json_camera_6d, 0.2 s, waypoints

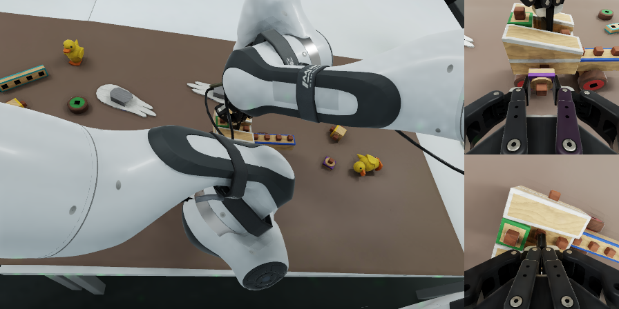R 11 -72 744, -16 52 84, 89 -28 35, 0. L 2 13 735, -14 -48 87, 98 4 18, 31. Camera 714, 16 -52 -84
{"right": {"position": [0.011, -0.072, 0.744], "rotation": [-0.416, -0.808, 0.417, 0.895, -0.283, 0.345], "gripper": 0.000}, "left": {"position": [0.002, 0.013, 0.735], "rotation": [0.117, -0.878, -0.465, 0.984, 0.038, 0.175], "gripper": 0.031}}

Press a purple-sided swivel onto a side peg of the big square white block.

{"right": {"position": [0.007, -0.061, 0.772], "rotation": [-0.425, -0.790, 0.442, 0.892, -0.283, 0.352], "gripper": 0.000}, "left": {"position": [0.004, 0.010, 0.740], "rotation": [0.120, -0.883, -0.453, 0.984, 0.045, 0.171], "gripper": 0.000}}
